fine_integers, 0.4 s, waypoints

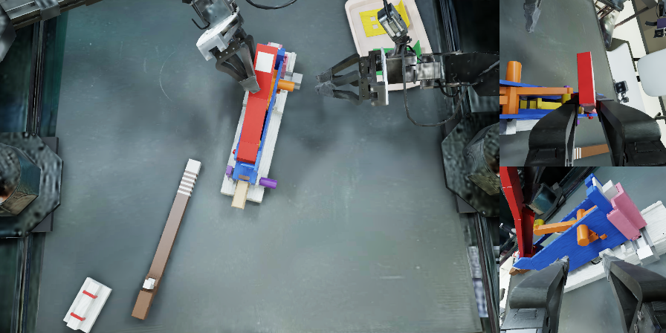R 128 -126 139, 7 97 -24, 74 -21 -65, 31. L 100 -7 207, -67 -55 -51, -69 18 70, 9. Camera -199 8 874, 24 0 -97, -4 -100 -1
12780,-12644,13911,-17203,-7032,-6429,3111,10048,-734,20670,15431,-14352,-1630,934

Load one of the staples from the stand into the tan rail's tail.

12775,-12634,13924,-17182,-7040,-6445,3130,10232,-609,20716,15487,-14372,-1658,3847
